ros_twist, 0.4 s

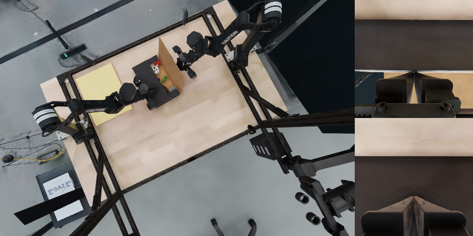R 101 -115 73, -7 90 -42, -100 -8 0, 0. L 58 11 61, 7 -88 -46, 100 9 -1, 0. Camera -201 4 871, 8 -3 -100, -43 -90 -1

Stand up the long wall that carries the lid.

right_twist: {linear: {x: 0.001, y: 0.015, z: -0.017}, angular: {x: 0.00, y: 0.00, z: 0.00}}
right_gripper: {position: 0.000}
left_twist: {linear: {x: 0.000, y: 0.000, z: 0.000}, angular: {x: 0.00, y: 0.00, z: 0.00}}
left_gripper: {position: 0.000}
